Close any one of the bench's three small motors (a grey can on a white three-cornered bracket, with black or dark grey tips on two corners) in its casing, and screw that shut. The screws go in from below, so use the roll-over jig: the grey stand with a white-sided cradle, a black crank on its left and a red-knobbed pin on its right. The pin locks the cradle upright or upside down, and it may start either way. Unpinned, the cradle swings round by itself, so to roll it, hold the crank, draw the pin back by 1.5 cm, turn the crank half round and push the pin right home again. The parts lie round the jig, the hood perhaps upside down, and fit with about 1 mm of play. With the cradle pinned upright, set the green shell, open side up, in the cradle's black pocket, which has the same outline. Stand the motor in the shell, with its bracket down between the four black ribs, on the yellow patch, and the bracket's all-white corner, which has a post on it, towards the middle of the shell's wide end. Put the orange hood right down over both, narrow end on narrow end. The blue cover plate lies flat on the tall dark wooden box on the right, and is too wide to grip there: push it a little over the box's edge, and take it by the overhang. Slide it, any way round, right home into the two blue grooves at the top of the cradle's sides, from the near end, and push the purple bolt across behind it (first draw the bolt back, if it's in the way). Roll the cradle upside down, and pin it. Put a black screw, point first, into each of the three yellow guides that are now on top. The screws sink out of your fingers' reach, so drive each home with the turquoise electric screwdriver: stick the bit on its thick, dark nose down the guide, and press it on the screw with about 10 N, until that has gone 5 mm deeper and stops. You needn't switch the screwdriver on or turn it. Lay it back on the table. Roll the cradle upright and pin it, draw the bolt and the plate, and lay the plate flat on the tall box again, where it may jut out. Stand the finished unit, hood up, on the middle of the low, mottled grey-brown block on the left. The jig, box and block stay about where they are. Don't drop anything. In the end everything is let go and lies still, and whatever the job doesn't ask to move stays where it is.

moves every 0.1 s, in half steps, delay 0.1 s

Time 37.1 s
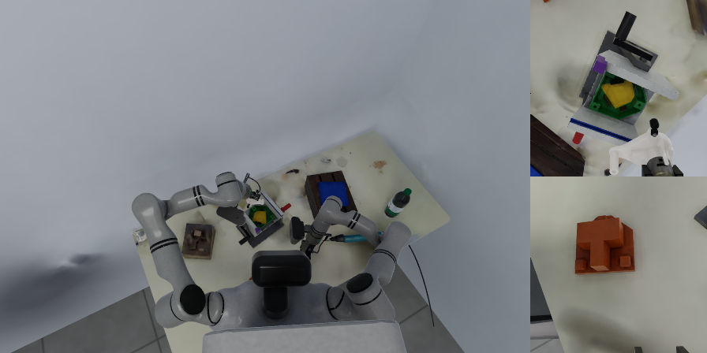C557 R540801346480596479498521598040e601724336 L492753393522588542416496553024e425686340

L518528496499532497490
L514524496498526499490
L514520496498522499490
L509510499499512497490e497520501
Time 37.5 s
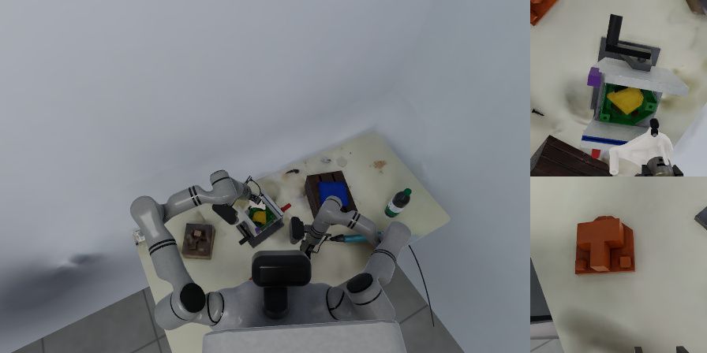C557 R539801346480596479498521598040e600724336 L495758392530588536427496568024e423691340

L507508498499508497490
L507510498500512500490
L509512499500514500490
L509510499500514500490
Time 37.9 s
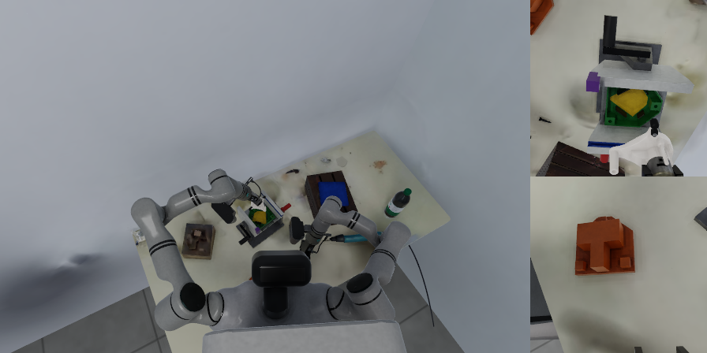C557 R539801346480596479498521598040e600724336 L496760392532588534433496574024e423693340

L509510499500512500490
L507508498498508499490
L505504498
hold
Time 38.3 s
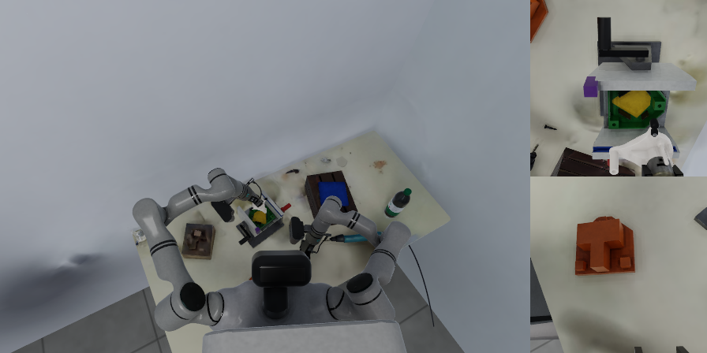C557 R539801346480596479498521598040e600724336 L497761392534589531437496578024e423695340

hold
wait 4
L506526506
L510554514
L504564508
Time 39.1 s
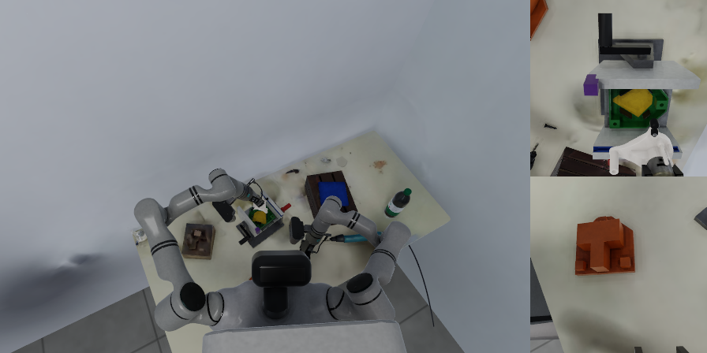C557 R539801346480596479498521598040e600724336 L498766393535588531437497578024e424697341

L499554502
L498530499
L498526499
L499528502
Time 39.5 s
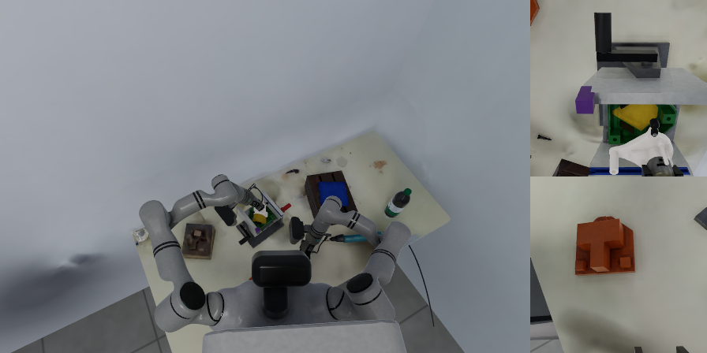C557 R539801346480596479498521598040e600724336 L498773394535588532437497578024e424702341

L498534499
L497520501
L497516501
L497516501
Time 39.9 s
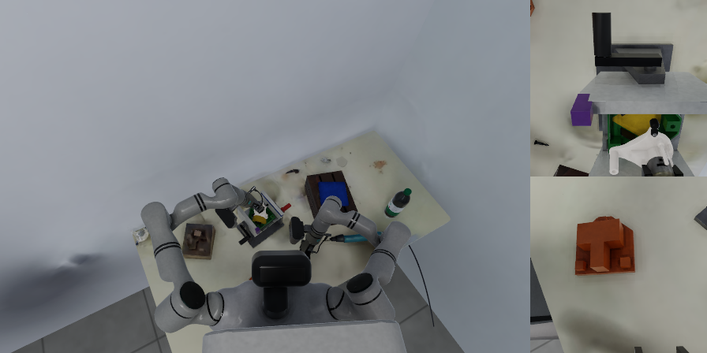C557 R539801346480596479498521598040e600724336 L498778394535588531437497578024e425705341

L498518499
L497516501
L499516502e499518496
L497516501e498518495
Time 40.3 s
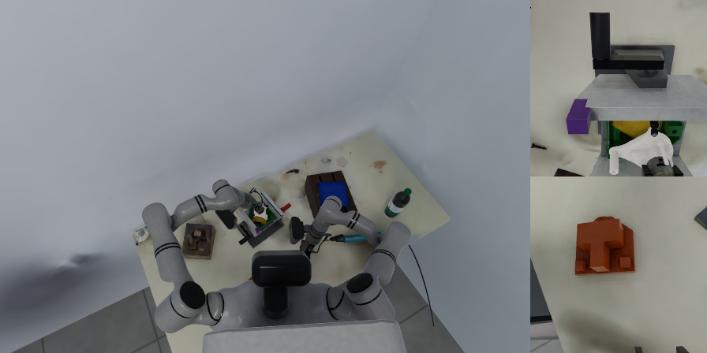C557 R539801346480596479498521598040e600724336 L498781394535588531437497578024e425707340

L499514497
L498508499
hold
hold
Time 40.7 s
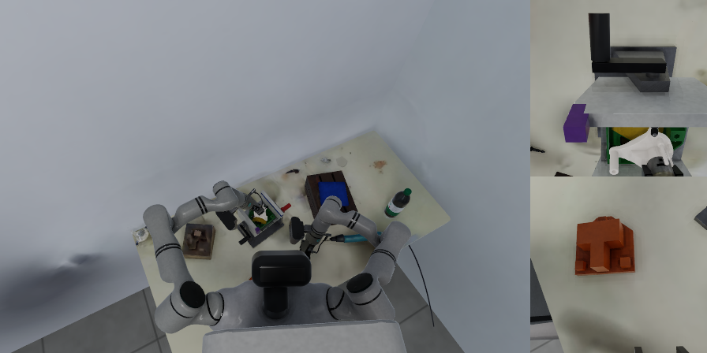C557 R539801346480596479498521598040e600724336 L498782394535588531437497578024e425709340

hold
L497508501
L497512501
L497512501
L499512502501500498490
L498512499
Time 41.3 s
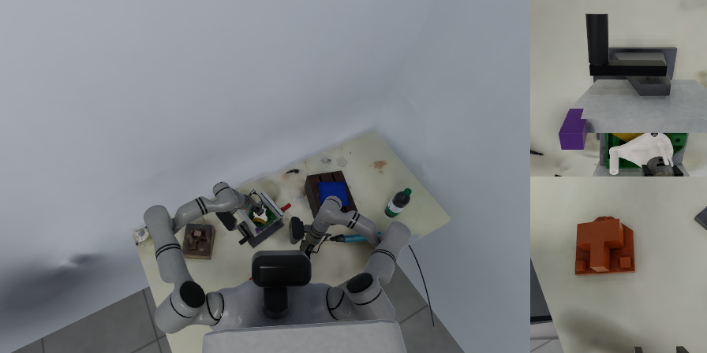C557 R539801346480596479498521598040e600724336 L498785394535588532437497578024e425710340

L498512499
L500510500
L500508500
L498510499
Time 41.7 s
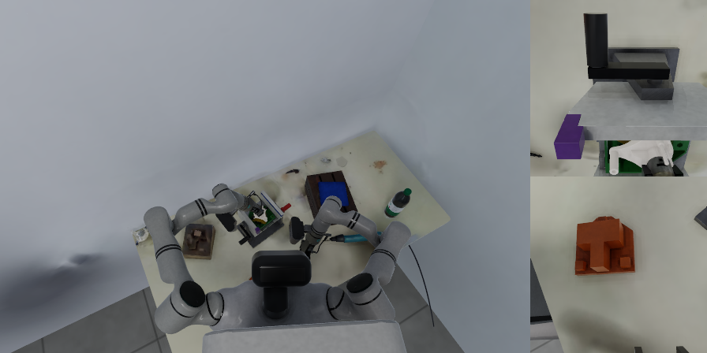C557 R539801346480596479498521598040e600724336 L498786394535588532437497578024e424711339

L500510500
L496512499
L500500500
hold
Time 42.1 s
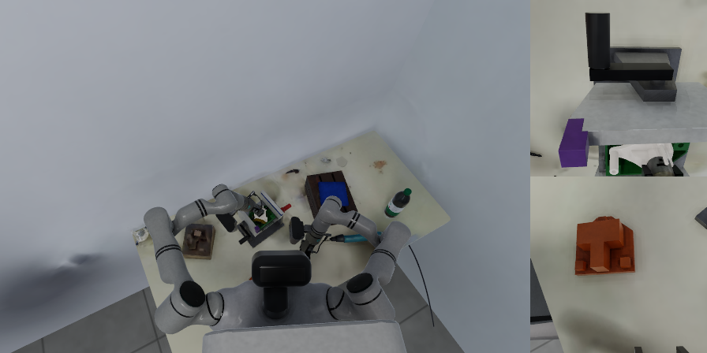C557 R539801346480596479498521598040e600724336 L498787394536588532437497578024e424711339

hold
hold
hold
hold
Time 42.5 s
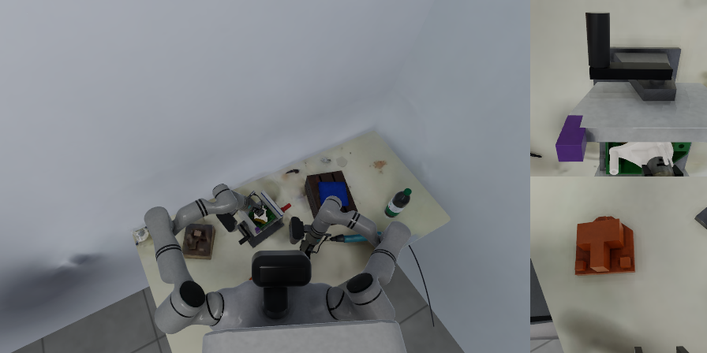C557 R539801346480596479498521598040e600724336 L498786394535588532437497578024e425711340

hold
L500498500
L500496500
L497496501
L495496502
L495496502
L497496503
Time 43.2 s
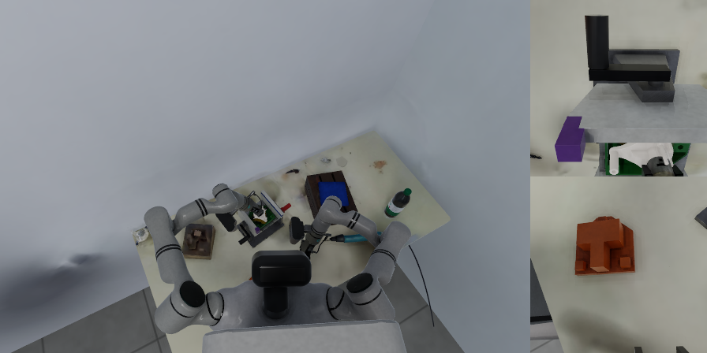C557 R539801346480596479498521598040e600724336 L497786394535588531437497578024e425711340

hold
hold
hold
hold
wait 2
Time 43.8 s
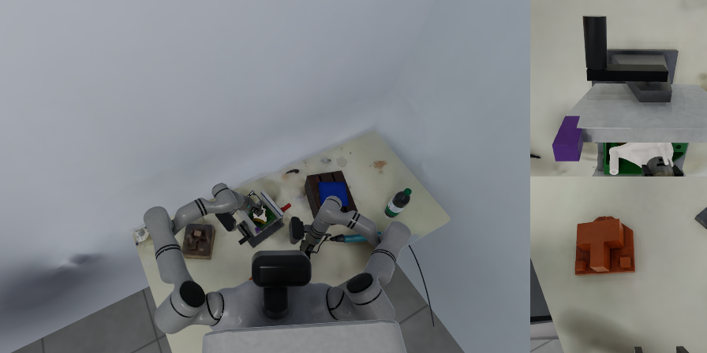C557 R539801346480596479498521598040e600724336 L497786395535588532437497578024e424711339

hold
L500504500
L501508498
L503510499
L502510501
L499510502
L497512501
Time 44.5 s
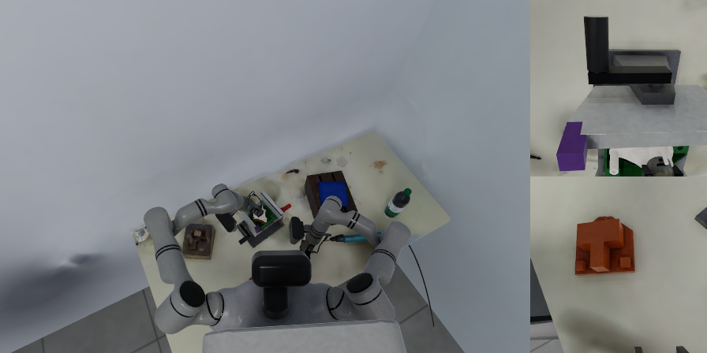C557 R539801346480596479498521598040e600724336 L497787394536588531438498578024e424712339

L500500500
L500500500
hold
hold
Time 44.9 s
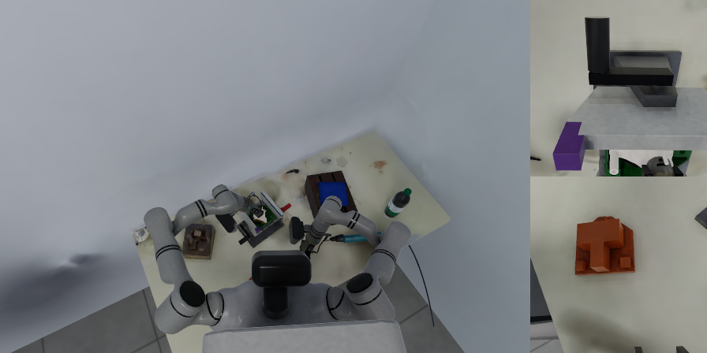C557 R539801346480596479498521598040e600724336 L497788394535588531437498578024e424712339

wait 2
L500498500
L500494500
L503496499
L504496499
L504498499
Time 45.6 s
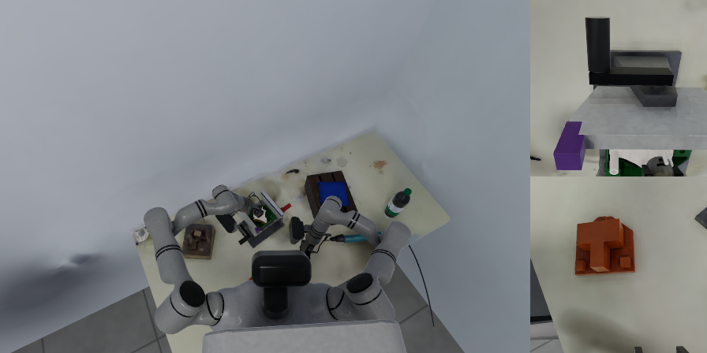C557 R539801346480596479498521598040e600724336 L498788394535588532437497578024e424712339

hold
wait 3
L500504500
L500508500
L500510500
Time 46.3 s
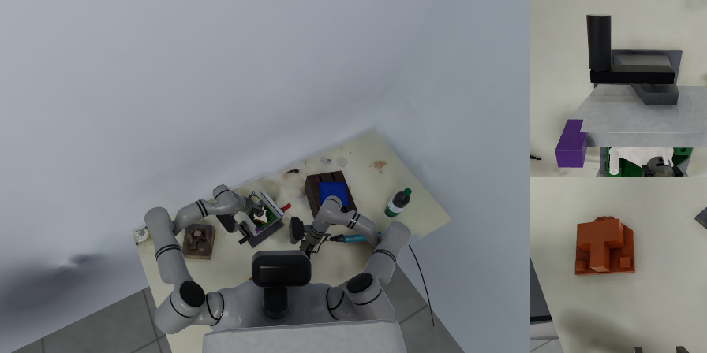C557 R539801346480596479498521598040e600724336 L498788394535588532437497578024e425712339

L500500500
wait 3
L500498500
L500496500
L496496499
L494496500
L494498500
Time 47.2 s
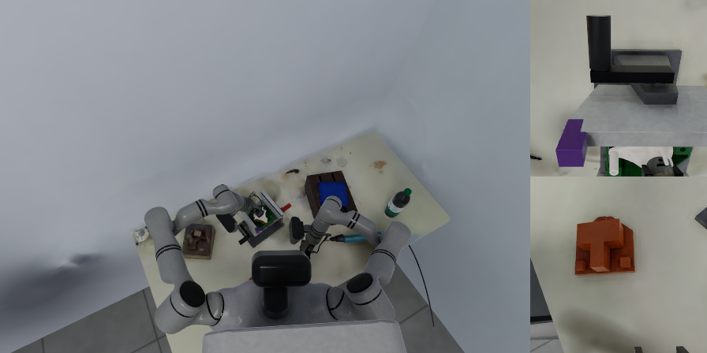C557 R539801346480596479498521598040e600724336 L497787394535588531437497578024e424712339

hold
hold
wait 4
L500502500499498502490
L502506501
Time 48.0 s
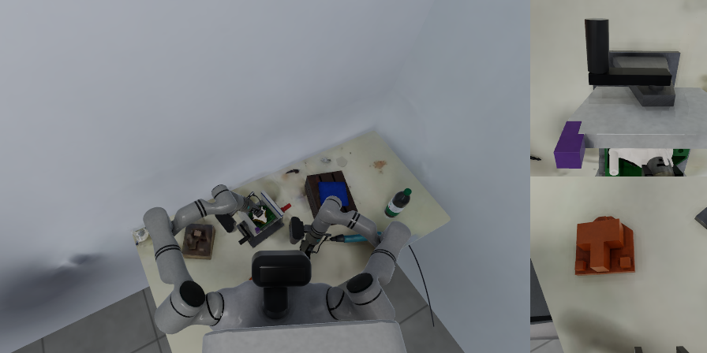C557 R539801346480596479498521598040e600724336 L497787394535588532437497577024e424712339

L502508501
L500510500
L500510500
L500510500
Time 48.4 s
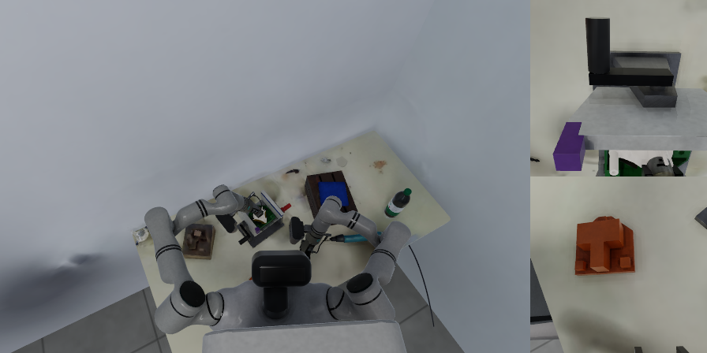C557 R539801346480596479498521598040e600724336 L497788394534588532437497577024e425712339

L500510500
L500512500
L500500500
hold
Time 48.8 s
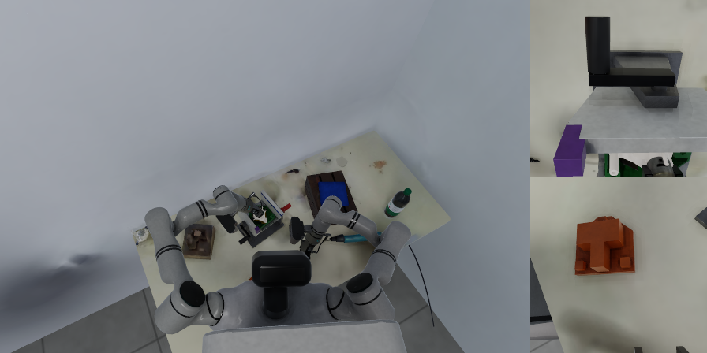C557 R539801346480596479498521598040e600724336 L498789394535588532437497578024e425712339

hold
hold
hold
R476504485506500500500 L500502500500500500514
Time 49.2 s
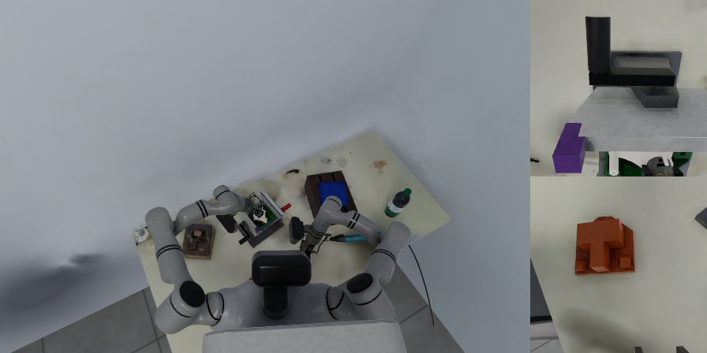C557 R539801346480596479498521598040e600725336 L497788394534588532437497577024e425712339

R450508467511500500500 L500502500500500500514
R440508460510498501500 L500502500500500500512
R441508464510498501500
R439508461510498501500
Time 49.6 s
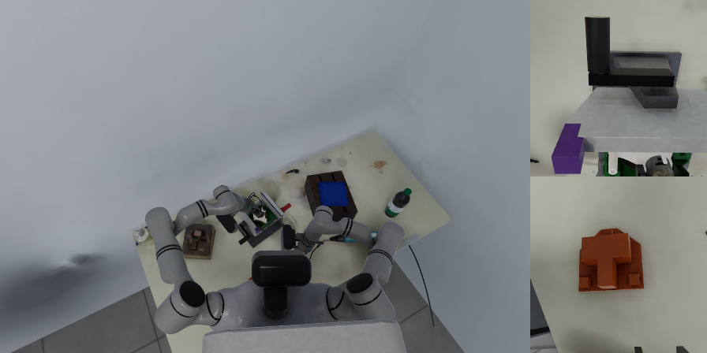C557 R529803339480597486500514599040e595728337 L497789394534588532437497577036e425712339

R439506461509496503500
R439506461510496501500
R438508461510498501500
R439506461508496501500
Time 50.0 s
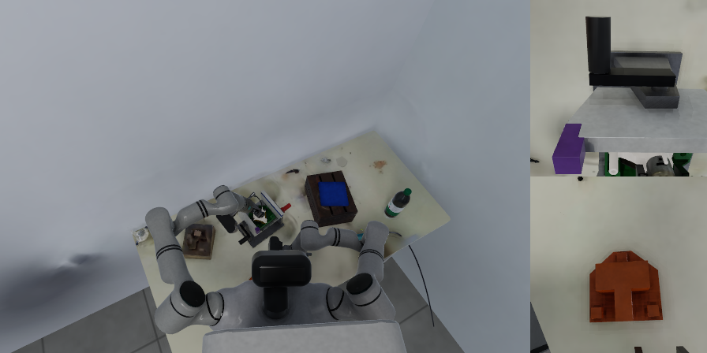C557 R517805332480598493500507600040e585733338 L497789394534588532437497577036e425712340

R441512462510496501500 L500476500
R444516465510496501500e438534489 L501458498
R454512469508496501500e447528488 L501452503
R474514482 L500460500
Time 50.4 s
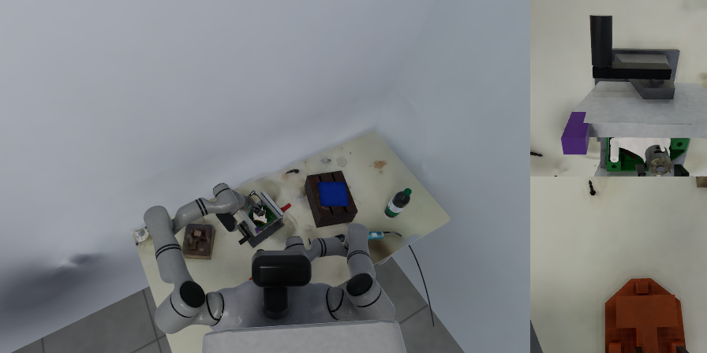C557 R507807325480598499499501600040e575738338 L498783394534588531437497577036e425709340

R492516493 L500462500
R500516500 L500466500
R498512499 L500472500
R498510499 L500478500
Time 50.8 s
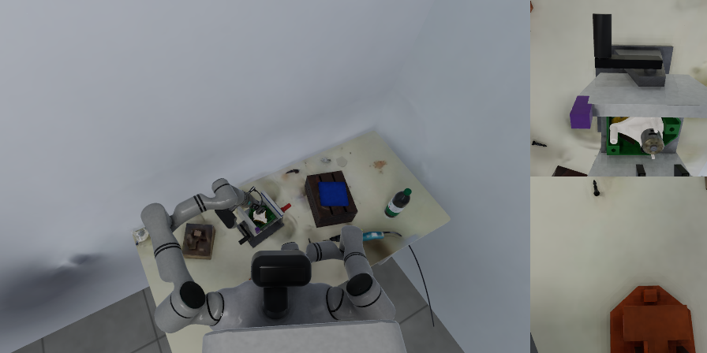C557 R506810324480598499498500600040e572739337 L498777394534588532437497577036e424706340

R498506499e503490510 L500484500
R500508500e503488510 L500492500
R503512503 L501496498
R504514501 L501496498
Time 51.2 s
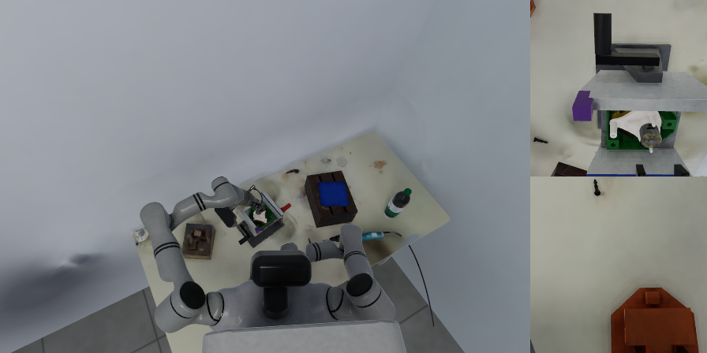C557 R505812324479598499498501600040e572739338 L498775394534588532437497577036e424704341

R501514503
R502510501
R500504500500500500461
R500502500500500500461
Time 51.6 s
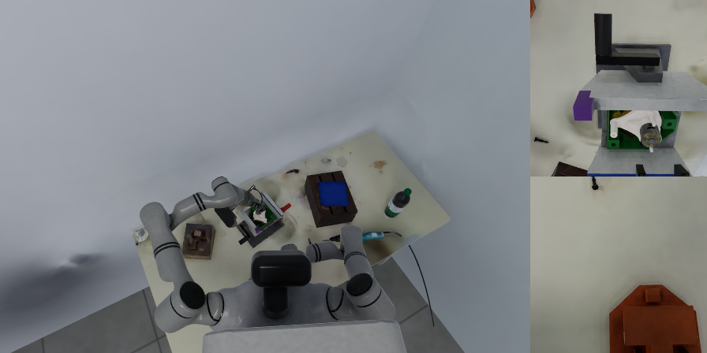C557 R506814324480598499498500600025e573739337 L498775394534588532437497577036e424704341

R500502500500500500474
R500500500500500500480
R500500500500500500479e502492505
R500500500500500500479
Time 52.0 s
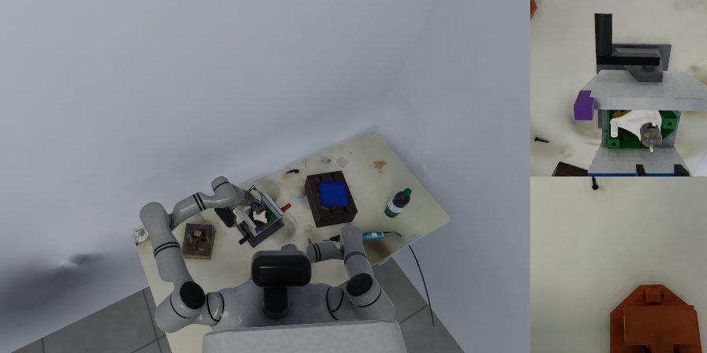C557 R505814324480598499499500600022e573739337 L498775394534588532437497577036e424704341

hold
hold
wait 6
L496496492503516503500
L492492487509532505500
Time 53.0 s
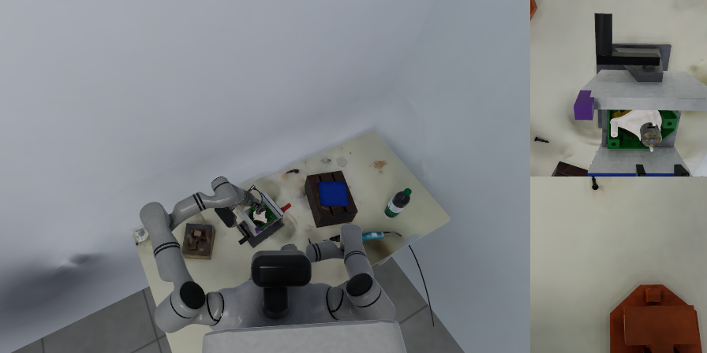C557 R505814324480598499498500600022e573738338 L498775393535588531441495581036e423704340

L486490485508534507500
L487490483508534507500
L489488483508534507500
L487490483508534507500
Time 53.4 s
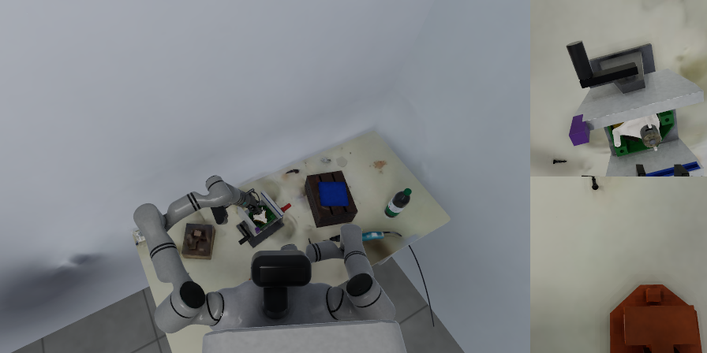C557 R505814324480598499498500600022e573738338 L496772389538588527466487593036e420702339

L487490483508534507500
Re501488509 L488490481508534507500
Re500486511 L488490481508534507500
L486488480508534507500
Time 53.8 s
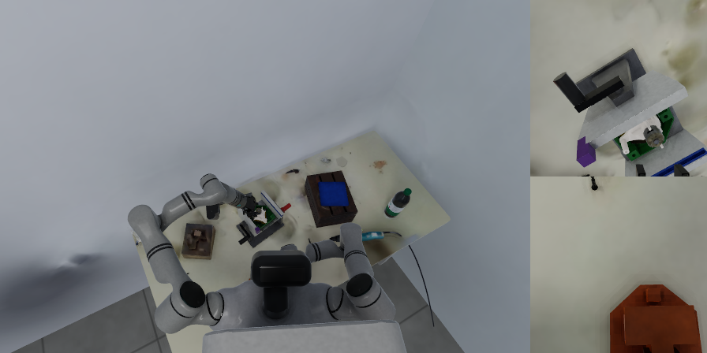C557 R505814324480598499499500600022e573737339 L494770385540589522493479597036e418701337

L487488478507534509495
L487488478507534509495
L487486476508536507492e491502495
L485486478508534507495e490504492
